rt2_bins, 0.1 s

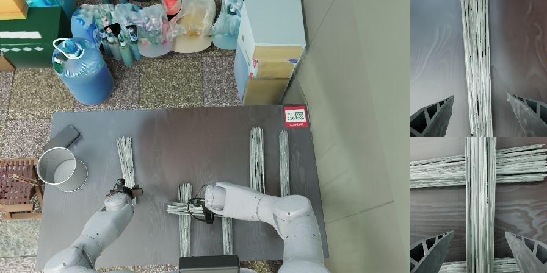R 293 -9 78, 2 17 -99, 99 -12 0, 58. L 385 316 81, 49 8 -87, 16 -99 0, 60. Camera 65 9 1571, 34 -1 -94, -4 -100 0

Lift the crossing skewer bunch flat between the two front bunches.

0 128 127 121 128 128 128 43 128 128 128 128 128 128 67
